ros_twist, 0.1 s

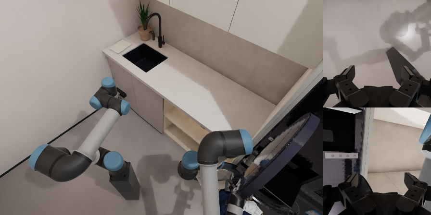R -136 -507 1052, 91 -39 12, 41 90 -16, 85. L 326 255 1067, -2 2 -100, -66 -75 0, 85. Camera -414 -53 2114, 59 -1 -81, -1 -100 0

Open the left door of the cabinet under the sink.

right_twist: {linear: {x: 0.000, y: 0.000, z: -0.010}, angular: {x: 0.06, y: 0.03, z: 0.01}}
right_gripper: {position: 0.085}
left_twist: {linear: {x: 0.000, y: 0.000, z: 0.000}, angular: {x: 0.00, y: 0.00, z: 0.00}}
left_gripper: {position: 0.085}
